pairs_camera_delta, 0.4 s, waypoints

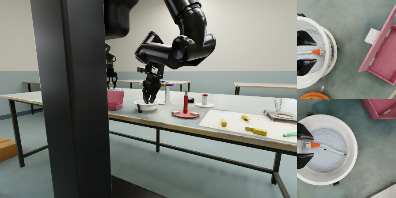R 3 12 814, -16 91 38, 80 -11 60, 25. L -267 -80 1064, 1 99 17, -98 4 -18, 25. Camera 212, 0 -98 -18

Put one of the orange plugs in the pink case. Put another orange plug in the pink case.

R: position x=-7 y=+30 z=+9 rotation rx=-0.6 ry=-0.7 rz=+0.0 grip=-1 | L: position x=+0 y=+31 z=+6 rotation rx=-3.3 ry=-0.1 rz=+0.0 grip=-1
